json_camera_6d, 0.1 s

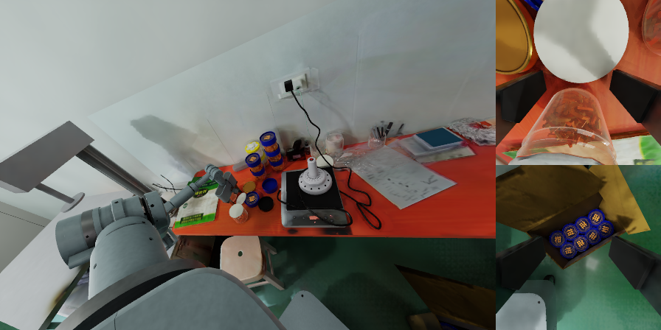R 791 613 382, 61 32 73, 63 36 -68, 88. L -72 208 1009, 38 61 69, -31 79 -53, 88. Base. Head 50 54. Camera 798, -36 -66 -66
{"right": {"position": [0.791, 0.613, 0.382], "rotation": [0.481, -0.876, -0.019, 0.633, 0.362, -0.685], "gripper": 0.088}, "left": {"position": [-0.072, 0.208, 1.009], "rotation": [0.872, 0.006, -0.490, -0.305, 0.789, -0.533], "gripper": 0.088}, "base": [0.000, 0.000, 0.000], "head": [0.871, 0.942]}

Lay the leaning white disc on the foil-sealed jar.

{"right": {"position": [0.791, 0.613, 0.381], "rotation": [0.482, -0.876, -0.018, 0.633, 0.362, -0.685], "gripper": 0.087}, "left": {"position": [-0.067, 0.209, 1.009], "rotation": [0.872, 0.006, -0.490, -0.305, 0.789, -0.533], "gripper": 0.088}, "base": [0.000, 0.000, 0.000], "head": [0.871, 0.942]}
